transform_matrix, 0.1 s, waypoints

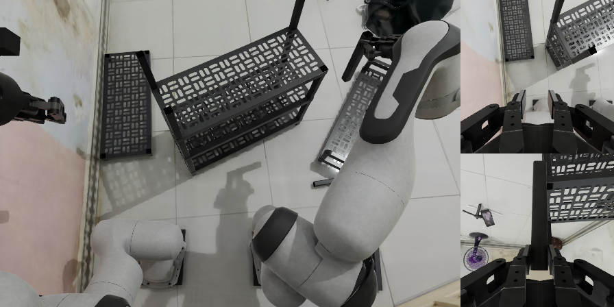R 486 -404 590, 72 34 -60, -41 91 2, 21. L 180 279 747, 28 0 -96, 1 -100 0, 30. Camera -50 -39 1190, 35 0 -94, 1 -100 1
right matrix: -0.554 -0.413 0.723 0.486 -0.233 0.911 0.341 -0.404 -0.799 0.020 -0.601 0.590; gripper: 0.021
left matrix: 0.960 0.006 0.279 0.180 0.005 -1.000 0.003 0.279 0.279 -0.001 -0.960 0.747; gripper: 0.030

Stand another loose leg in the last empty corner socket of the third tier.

right matrix: -0.492 -0.449 0.746 0.520 -0.245 0.894 0.376 -0.366 -0.835 0.002 -0.550 0.610; gripper: 0.000
left matrix: 0.960 0.005 0.280 0.180 0.006 -1.000 -0.003 0.279 0.280 0.004 -0.960 0.747
